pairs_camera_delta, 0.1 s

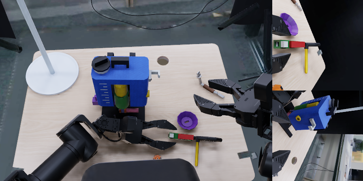R 194 2 787, -64 -30 71, 70 -60 38, 64. L 124 157 942, 95 15 28, -10 97 -20, 42. Camera 906, 0 -54 -84

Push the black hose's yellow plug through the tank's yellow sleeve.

R: position x=+0 y=+0 z=+0 grip=+1 | L: position x=+6 y=+0 z=+2 rotation rx=+0.0 ry=-0.1 rz=-0.1 grip=-4
